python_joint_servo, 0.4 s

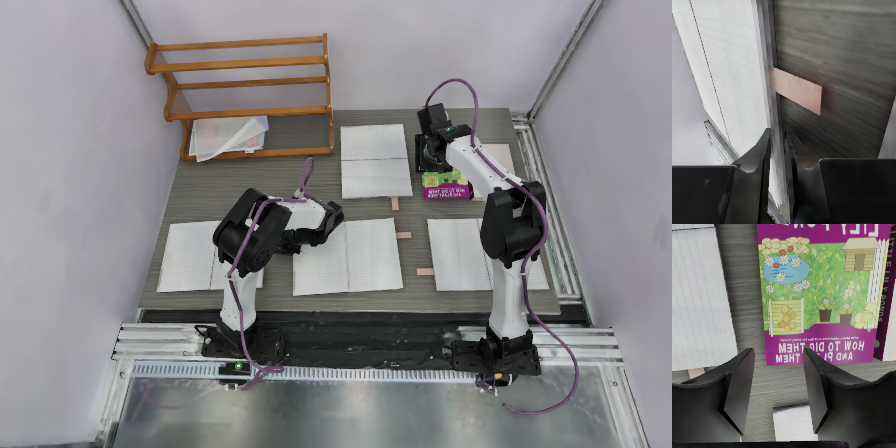R joints 20 124 106 -43 15 14, 489 -170 93, 53 -8 -85, 0 -100 9, 39. L joints -33 116 62 -55 -50 -35, 265 275 16, 24 75 -61, 1 -63 -78, 9. Camera -154 23 949, 47 7 -88, 6 -100 -5
right.servo_j([0.341, 2.165, 1.856, -0.759, 0.261, 0.242])
right.gripper.move(0.039)
left.servo_j([-0.569, 2.023, 1.087, -0.952, -0.879, -0.609])
left.gripper.move(0.009)

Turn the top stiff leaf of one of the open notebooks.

left.servo_j([-0.517, 1.963, 1.046, -0.933, -0.848, -0.570])
left.gripper.move(0.010)
